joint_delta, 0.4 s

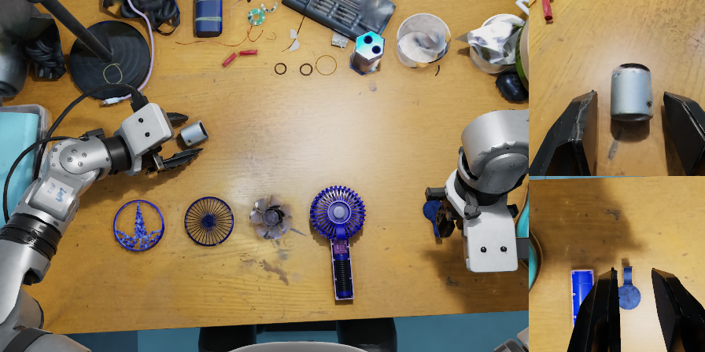R joints -94 -72 107 11 15 -75 77, 163 -206 81, -46 -1 -89, -1 100 0, 24. L joints -55 72 -71 16 -56 -3 -40, 317 140 18, 32 -73 -61, -91 -41 0, 46. Camera 165 -4 714, 12 5 -99, -4 -100 -6

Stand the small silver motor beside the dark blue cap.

R500500501499501500500501 L501502495503500498499499
